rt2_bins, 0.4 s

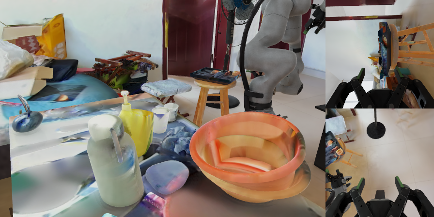R 349 -363 356, 48 0 -88, -3 -100 -1, 91. L 413 56 86, 92 40 0, 0 0 -100, 91. Camera -923 1180 564, 85 -35 -39, -37 -93 0

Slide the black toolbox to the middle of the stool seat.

1 128 128 128 128 128 128 0 128 128 128 128 128 128 0
